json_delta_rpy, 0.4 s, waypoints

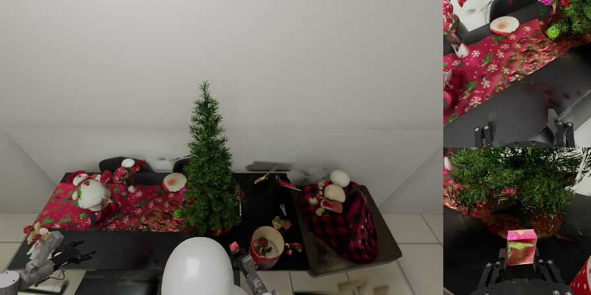R 302 -105 127, 86 46 -23, 49 -86 10, 35. L 260 524 292, 70 -42 -57, -52 -85 -1, 71. Camera -73 -36 1238, 69 0 -72, 0 -100 0

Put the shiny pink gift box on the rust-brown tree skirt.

{"right": {"position": {"x": 104.2, "y": 63.7, "z": -81.2}, "rotation": {"roll": 2.4, "pitch": 8.4, "yaw": -7.1}, "grip": 0.00}}
